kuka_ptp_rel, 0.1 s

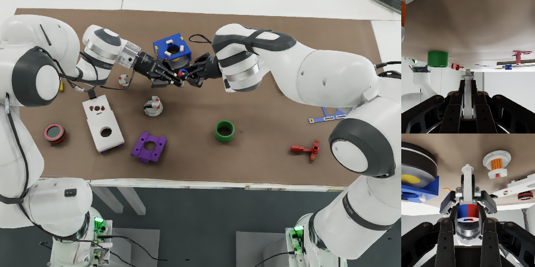R joints 48 7 -8 -125 91 152 69, 478 64 159, 21 78 -60, -96 28 3, 32. L joints 6 21 -22 -120 -65 110 -44, 484 92 99, -26 -88 -39, 96 -27 -1, 11. Camera -181 9 1031, 44 0 -90, 3 -100 2

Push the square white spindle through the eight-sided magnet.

R: PTP_REL {A1 -0.01, A2 0.34, A3 0.00, A4 0.09, A5 0.48, A6 -0.05, A7 -0.49}
R: GRIP(0.3)
L: GRIP(0.0)
